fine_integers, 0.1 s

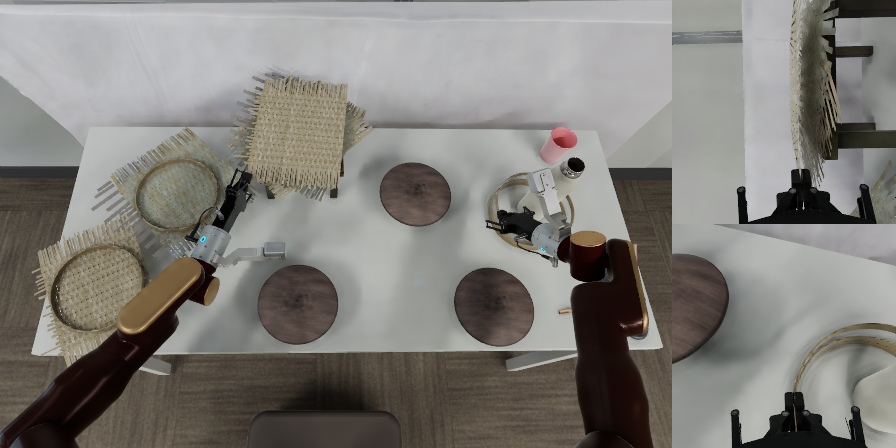R 592 -427 68, 67 27 -70, 37 -93 -1, 2. L 619 162 172, 95 -32 0, 0 0 -100, 2. Camera 150 -7 994, 40 -2 -91, 1 -100 3
59226,-42691,6806,-27127,-5122,-11479,185,61935,16190,17182,-10377,14408,-14448,161

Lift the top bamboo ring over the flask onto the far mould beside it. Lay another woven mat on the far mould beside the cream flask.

59280,-42706,7144,-27142,-5103,-11499,0,61706,15945,17342,-10382,14390,-14445,0
